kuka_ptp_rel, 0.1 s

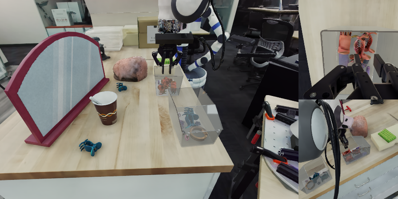R joints -5 14 11 -121 -5 136 64, 576 58 115, 1 -2 -100, 82 58 0, 28. Camera 271 629 393, 48 -67 -56, -82 -57 -1

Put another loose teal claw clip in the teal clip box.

PTP_REL {A1 0.34, A2 0.99, A3 0.27, A4 3.43, A5 -0.56, A6 -1.35, A7 -1.59}
GRIP(45.6)
